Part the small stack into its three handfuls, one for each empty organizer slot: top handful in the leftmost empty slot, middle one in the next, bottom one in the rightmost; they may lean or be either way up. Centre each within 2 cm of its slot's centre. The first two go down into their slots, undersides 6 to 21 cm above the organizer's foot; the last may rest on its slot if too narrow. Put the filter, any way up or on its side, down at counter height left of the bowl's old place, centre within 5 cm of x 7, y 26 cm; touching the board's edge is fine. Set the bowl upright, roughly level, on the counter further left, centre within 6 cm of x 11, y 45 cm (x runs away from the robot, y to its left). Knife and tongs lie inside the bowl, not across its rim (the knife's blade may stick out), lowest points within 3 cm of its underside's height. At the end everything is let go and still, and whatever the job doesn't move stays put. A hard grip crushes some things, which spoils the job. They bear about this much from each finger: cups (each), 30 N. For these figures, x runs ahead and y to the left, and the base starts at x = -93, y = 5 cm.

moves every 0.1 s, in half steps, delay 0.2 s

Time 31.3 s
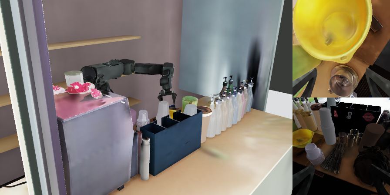C520 R444633635581544461457500410099e358676653 L540674695519590461408530525088e550623791

L427492451491498492500
L440502469496502496500
L466508489
L473510499501506501500e497492489
L479510502501506501500e499490493
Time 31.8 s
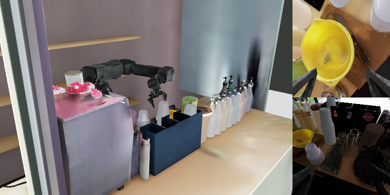C520 R444633635581544461457500410099e358676653 L528671684528585456409539517088e549626776

L480502503503506500500
L484492499
L484494499
L486496497
L490496499
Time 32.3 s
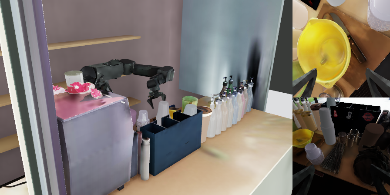C520 R443633635581544461457500410099e358676653 L526673684527586456409538518088e549625775

L493496499
L497498500
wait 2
L500516497500506500495
L501532496500510500495
L513552496503510500490
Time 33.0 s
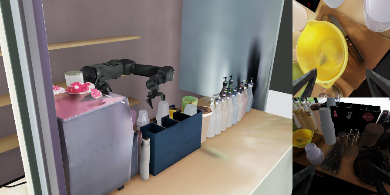C520 R443633635581544461457500410099e358676653 L524673683525585454410538522086e549626774

L521564496503508500490
L531566494504498501490
L531558494506494500490
L527548490504494499490
L520544488503496500490
